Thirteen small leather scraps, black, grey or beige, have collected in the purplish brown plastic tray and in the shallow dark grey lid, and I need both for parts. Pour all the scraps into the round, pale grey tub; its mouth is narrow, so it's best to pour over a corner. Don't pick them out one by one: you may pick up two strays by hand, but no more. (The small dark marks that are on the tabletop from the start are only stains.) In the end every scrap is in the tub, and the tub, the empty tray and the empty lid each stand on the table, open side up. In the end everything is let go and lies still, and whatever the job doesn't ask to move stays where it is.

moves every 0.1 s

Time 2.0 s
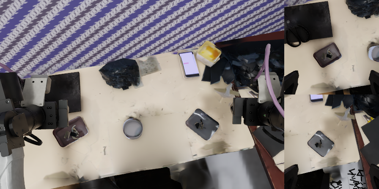C566 R571645303502589546600499498090 L432644304500588547600500500090

R499502505501498500460
R499505510503496501460
R497515518503492502460
R494523523504488503472
R493529526505486504482
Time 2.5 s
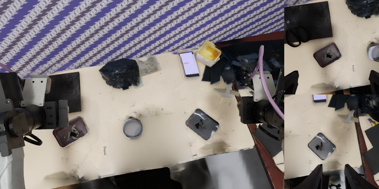C566 R570651307498588547600500504026 L432644304500588547600500500090

R493530527505485504495
R492530526507484504500
R492529525508483505500
R491530521508483505500
R491529519509483505500
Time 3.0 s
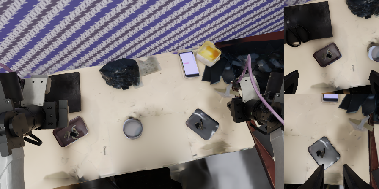C566 R568666314485586548598505521023 L432644304500588547600500500090

R489529517509483505500
R489529515510483505500
R489528512510483505500
R489527510511483505500
R488526507511483505500
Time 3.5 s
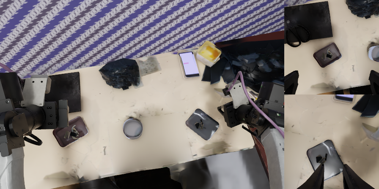C566 R565680316472582550592508538023 L432644304500588547600500500090

R487526505511484505500
R486526503512484505500
R485525500512484505500
R485523498513484506500
R485521496513485506500
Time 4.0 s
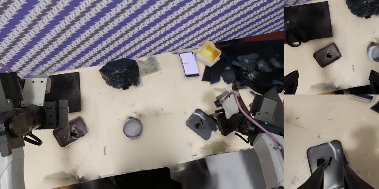C566 R561693314460576552585508553023 L432644304500588547600500500090

R484520494514485506500
R483519492514485505500
R482517489515485505500
R482514488515486506500
R486507492512489505500
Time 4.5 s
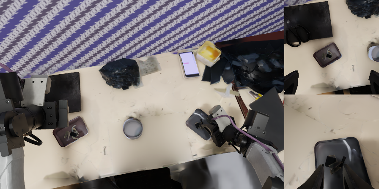C566 R556704308449567554576505565023 L432644304500588547600500500090

R488504493510491505500
R489502493509492504500
R488505489507493505500
R488505488505493505500
R490503491504494505500
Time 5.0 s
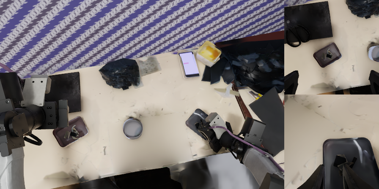C566 R553707305445563555571501570023 L432644304500588547600500500090

R491502492503495505500
R491502492503496505500
R491503490502496505500
R491502490502496505500
R492501492501496505500
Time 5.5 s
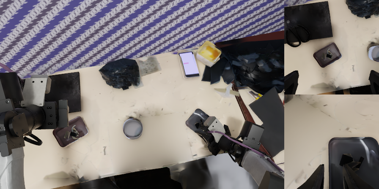C566 R551708303442560555569500573023 L432644304500588547600500500090

R493500494501497505500
R494499495501497505500
R495499495500498505500
R495498495500498505500
R494499495500498504500
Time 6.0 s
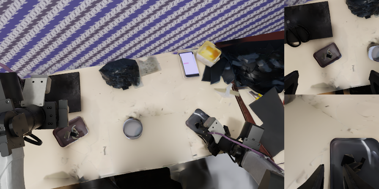C566 R551708303441558555568499573023 L432644304500588547600500500090

R495499496499498504500
R496500496499499503500
R498500498
hold
hold
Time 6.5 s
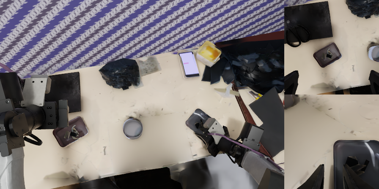C566 R550708302438557555567501574023 L432644304500588547600500500090

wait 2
R501503500
R502505500501500499500
R503510500
R503512500
R503509503503500498500
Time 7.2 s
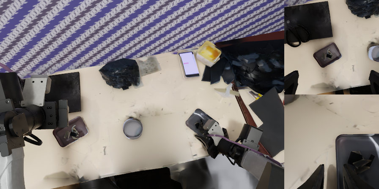C566 R550711301438557553567504574023 L432644304500588547600500500090

R503507504503500498500
R502506504503500498500
R502507503
R501507502
R501506502502500499500
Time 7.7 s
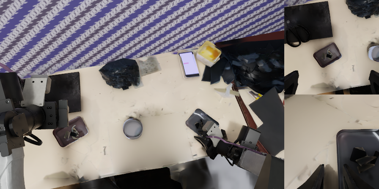C566 R550715300438557554567504574023 L432644304500588547600500500090

R501506502
R502503503
R502501503
R502501502
R502501502
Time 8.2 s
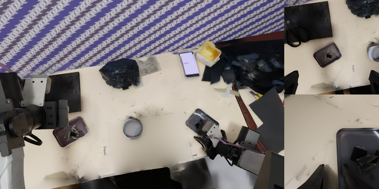C566 R550715300438557554567503574023 L432644304500588547600500500090

R501501502
R501501502
R501501501
hold
hold
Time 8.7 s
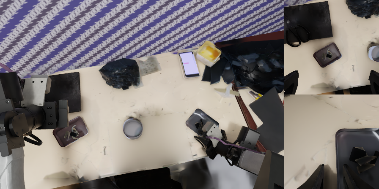C566 R550715301438556555567502574023 L432644304500588547600500500090

hold
R501501500499500499477 L500504503500504500460
R501501500499500499477 L500508506500507500460
R501501500499500500492 L500520510498514500464
L499532513497520499484
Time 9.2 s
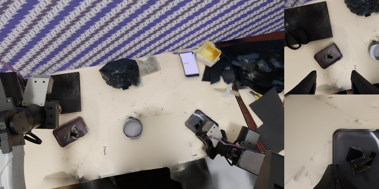C566 R550715301438556555567501574002 L431647305502589546600501493039

L499540514496525498492
L500543513498528497500
R500499499498500500499 L502541512501530496500
R499497497496500501499 L503541510503530495500
R498490495496501501499 L503540508505531494500
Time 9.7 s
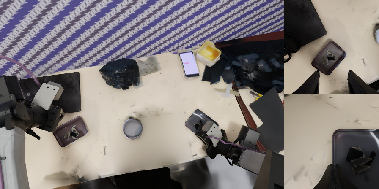C566 R550715301438557554566502575002 L429665308518591537593496464035

R498483494495501501499 L504540506507531493500
R496477494496500501499 L505539503509530492500
R495474495496498501499 L507538501511530491500
R492472494496496501499 L508536499513529490500
R489472492495495501499 L509535497515528490500
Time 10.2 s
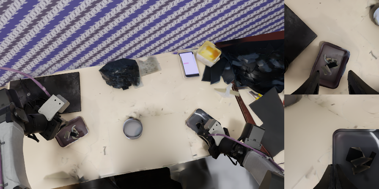C566 R550707300438559551566505575002 L428683307537587534577492436035

R482470489495493501499 L511533494518526490500
R477469487495492500499 L513531493520525489500
R472470485495491499499 L514527492522523489500
R469472484495492499499 L514524492524522489500
R469477484495494500499 L516521489526519490500
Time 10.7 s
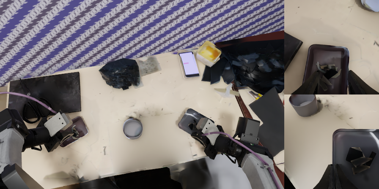C566 R541698296434562542557506582002 L429697303553577536558498419035

R471481485495496500499 L517518488527517490500
R473484488496497500499 L517512488523512490500
R474485489497497500499 L515507491518509491500
R475487491498498500499 L512500495513505492500
R475488492498499500499 L510496498508503493500
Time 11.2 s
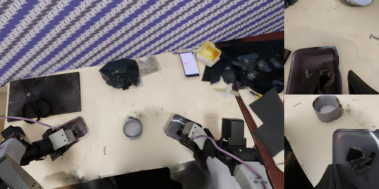C566 R528693289431566530548510587002 L432705298563564543545515412035

R476490492498499500499 L509494499505501493500
R476491492498499500499 L509494498502500492500
R477491493499499501499 L509494497501499492500
R476490494500499501499 L509495497500499492500
R476490495500499501499 L509496496499499493500
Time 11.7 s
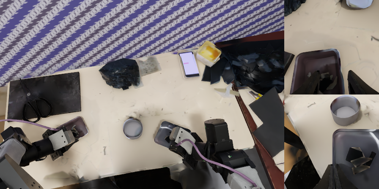C566 R518693283430569521542515590002 L433704298565561545544518412035

R476490495501499501499 L507497496498499494500
R475489496501499501499 L505498497498499496500
R474487497501499502499 L503499498498500497500
R473485497501498502499 L501500499
R473484499502498503499
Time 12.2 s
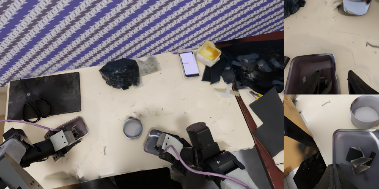C566 R509693277431571512535519592002 L435703297568558544546514412035

R477484503503499503499
R480486504503499503499 L498499501
R482487505502498503499 L498499501
R482487504502498504499 L498499502
R483487504503498504499 L498499502
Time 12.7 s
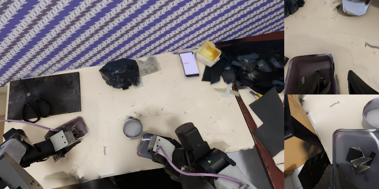C566 R504693274432573506531522592002 L435703297568558544545513412035

R484486504503497504499 L498499502
R484486505503497504499 L498500501
R486486506504498504499
R487488504503497504499
R488489504502495504499
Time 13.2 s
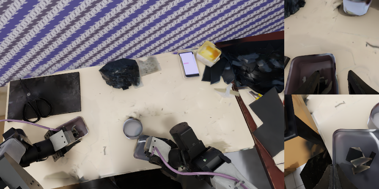C566 R501693274432574502528524593002 L435703297568558544545514412035

R489489505502496504499
R490488504502497505499
R491487502503497506499
R491486501503497506499
R492487502503497506499
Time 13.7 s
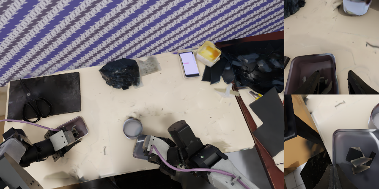C566 R501694274433574500527524593002 L435703297568558544545514412035

R492487502503498505499
R492488502503498505499
R494490503503499504499
R495492502502499503499
R497495501
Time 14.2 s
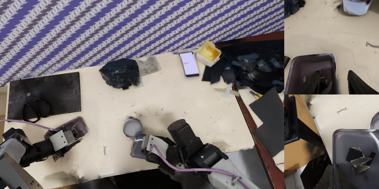C566 R499692275430572500525524594002 L435703297568558544545514412035

R498496501
hold
hold
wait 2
R499501501498502498499 L498503501501499501500
R497501502496504497499 L497505501502498502500
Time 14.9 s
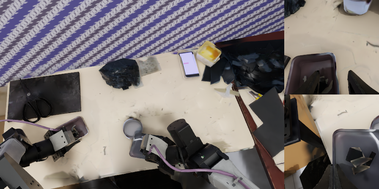C566 R498690275429570501524523594002 L434703298567559545545515412035

R492500505492508494499 L496511500502497502500
R489502508488512491499 L498516497501497501500
R488504511485515488499 L501519496
R489505513483517487499 L502520497498498498500
R489506514482519487499 L504517496497499497500
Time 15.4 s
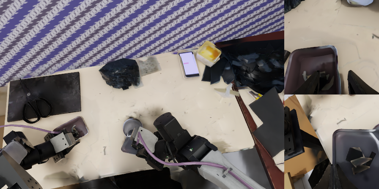C566 R490685279432574499534532588002 L433708297565559548547519414035

R489507514481520487499 L504513496497499497500
R490508512480522488499 L504509496497499497500
R491508512479523489499 L504507496497499497500
R492508512479524490499 L505506496497499497500
R492507512479525490499 L505505496497499498500
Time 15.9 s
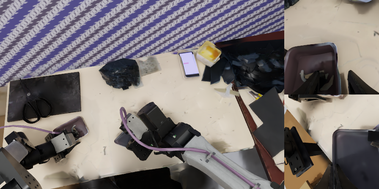C566 R482683284437577497554547570002 L432710298565559548547518414035

R493507512479525491499 L505504496497499498500
R494507512479525492499 L505504495497499497500
R496508514479525493499 L504503496498499497500
R496508514478525494499 L503502498
R497508515478524495499 L502501498
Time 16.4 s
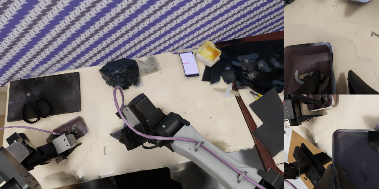C566 R477680289437578497570558542002 L434711296566559547548515413035

R498508515478524496499
R499508517477523497499
R501507518477523498499
R501507519476522499499
R503508518476522500499
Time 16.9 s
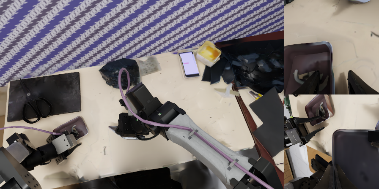C566 R474678296434575496575566509002 L434711296566559547548515414035

R504508517477520501499
R505509517477519502499
R506508517479517504499
R506508517480515505499
R507508516481513506499
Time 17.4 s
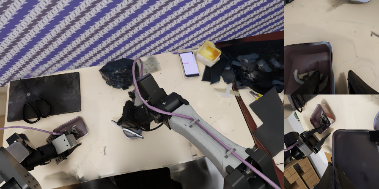C566 R476678303428569493569569478002 L434711296566559547548515414035

R507509515482512507499
R508509514482511508499
R509511513482510508499
R510515511481508508499
R511519510480507508499
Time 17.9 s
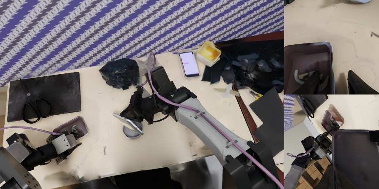C566 R478676309419558493555573459002 L434711296566559547548515414035

R512519509480507509499
R513518508480506510499
R513518507480506510499
R512518508480505510499
R512519507480504510499
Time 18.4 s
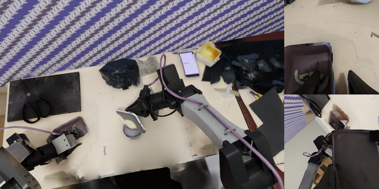C566 R482678314411544490541570442002 L434711296566559547548515414035

R512519507479504510499
R513520506479503510499
R513520505478502510499
R514521506477501512499
R515522507476500513499
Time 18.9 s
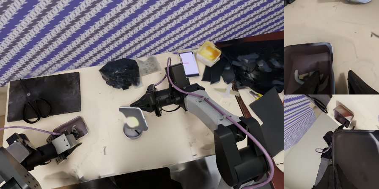C566 R486681319405528486529563428002 L434711296566559547548515414035

R512519504480500510499
R510517502482499508499
R508513501485499507499
R508514503485499507499
R509515504486500506499
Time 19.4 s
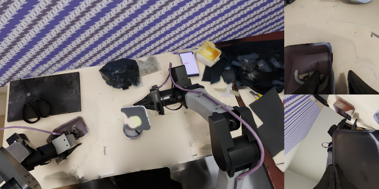C566 R488684321403516482524554419002 L434711296566559547548515414035

R509515505487500505499
R508514504487500505499
R508515504486500505499
R508514502487500504499
R507513500490500502499
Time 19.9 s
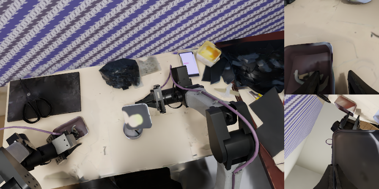C566 R490685323402508481521549415002 L434711296566559547548515414035

R506512498491500501499
R505512498492500500499
R505512498492501500499
R505513499493501500499
R505512498493501499499
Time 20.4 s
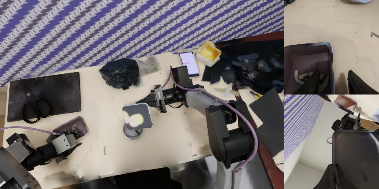C566 R490686323402506480520547414002 L434711296566559547548515414035

R503510497495500499499
R502506497496500499499
R501503497
hold
hold
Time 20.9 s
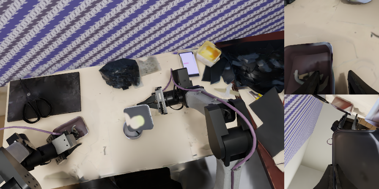C566 R491689322402506480520542412002 L434711296566559547548515414035

hold
hold
hold
hold
R502496501504501500499 L500500500500500500465
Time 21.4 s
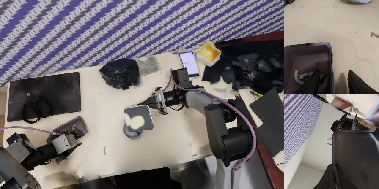C566 R491689322402506480520543412002 L434711296566559547548515414025

R504493501506502500499 L500500500500500500465
R511485502513503500499 L500501501500500501486
R516477501520505499499
R520467502527506498499
R521463502530507497499
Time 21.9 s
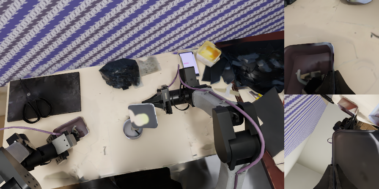C566 R497683323401508486516556419002 L434711296566558547548515414002

R521469501531506496499
R521478499530506494499
R521485499530506493499 L500497498498500500499
R522488498530506492499 L502492497497500499499
R522491498531506492499 L503481496496500499499
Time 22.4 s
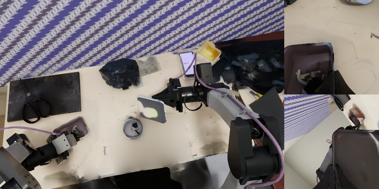C566 R505675324401514497513580442002 L434710296566558547549514414002

R522494498531505491499 L505470495495500499499
R522498497531505490499 L506465496495500501499
R522499497532504489499 L508463498495500502499
R522499496532504488499 L512467496494500502499
R522499496532503488499 L515471495493500502499
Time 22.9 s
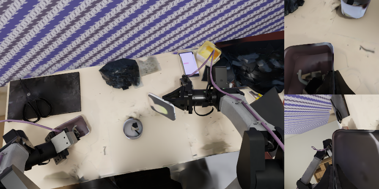C566 R514674323403521509517594470002 L438700294565562544549510413001

R522500495532503487499 L517474494494500502499
R522502495531503486499 L518477494494499503499
R522504494531502485499 L520479494494499503499
R522505495531502484499 L522482492494498503499
R522508494531501484499 L525487490493498502499
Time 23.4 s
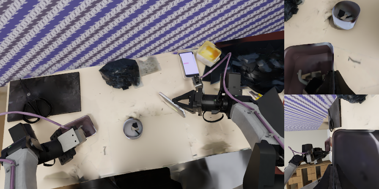C566 R523676321406528520529596502002 L446692292563567540547508412001

R522510493530501483499 L525489489493497501499
R522511493530500482499 L524491491494497502499
R522511493530500481499 L523492492495497502499
R522512493530499480499 L522494493495497502499
R522513492530499480499 L520495495496496503500
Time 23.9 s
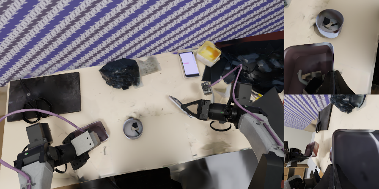C566 R531681317412536530544585529002 L458689287562571534547501412001

R522515493530499479499 L518495497497496503500
R522516492529498478499 L516495499499496503500
R522516493529498477499 L515494501499496503500
R522516493529497477499 L515494502500496503500
R521516492528497476499 L514494503501496503500
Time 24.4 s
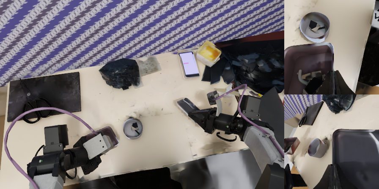C566 R539687312419543540558563551002 L466689282561574528547495412001

R521516492527496476499 L513494503501496503500
R521516491526496475499 L513494504502496503500
R521517491525496475499 L514493505502496503500
R521520490524496474499 L514492506503496503500
R521522490523495474499 L513491507503496503500
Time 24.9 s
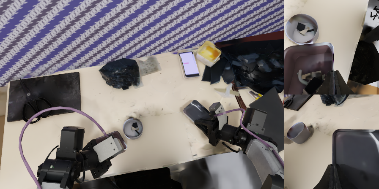C566 R545695306428550548567533567002 L474689278559577523547491412001

R521528492523495473499 L513491508503496503500
R521532494523495473499 L513490509504496502500
R516524498518496478499 L509489511505496501500
R513522503514497483499 L509488513506496501500
R511521506511499487499 L510487513507496501500
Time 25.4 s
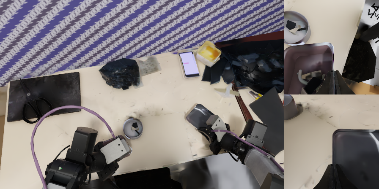C566 R550704303435554554566505575002 L478690276556581519548487414001

R509524503507500490499 L512486512507498501500
R508517503505501492499 L509485515508497500500
R507512504504501493499 L509485516508497499500
R506511503503502495499 L510485516508498499500
R504514499500502496499 L512485514507499499500
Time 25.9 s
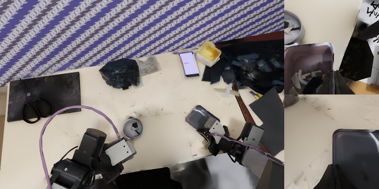C566 R550710303437554555565499576002 L481691274554582517549485414001

R503514498499502497499 L512485515507499499500
R503511499499502497499 L511483516508499499500
R503510499499502497499 L511484517507499499500
R503510499499502497499 L511485517506499499500
R503509499499502497499 L511485517507499499500
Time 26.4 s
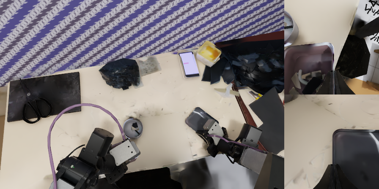C566 R550713302436555554565501576002 L483692273552585512550482415001

R503507499499502497499 L509484517508499498500
R503505499500502496499 L507482518510500498500
R503505499500502496499 L506482518510500497500
R503505499499502497499 L506482518510500497500
R503504500499502497499 L506483518510500497500
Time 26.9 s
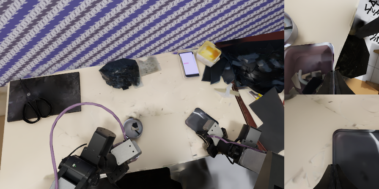C566 R550714302437555555566500575002 L484691273552584513550483415001

R503503500499501497499 L506485516509500498500
R502502500 L504490511507500499500
L501495505504500499500
hold
hold
